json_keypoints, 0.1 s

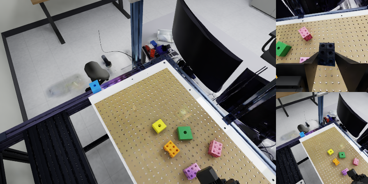R 406 -148 97, 59 4 -80, -7 -99 -10, 37. Camera 163 33 754, 27 43 -86, 84 -54 0
{"arm": {"points": [335.2, -152.9, 193.2, 408.3, -120.1, 99.4, 404.3, -176.8, 93.8]}}

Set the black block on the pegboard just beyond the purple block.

{"arm": {"points": [308.8, -175.6, 191.7, 382.5, -164.2, 97.2, 380.8, -184.1, 95.6]}}
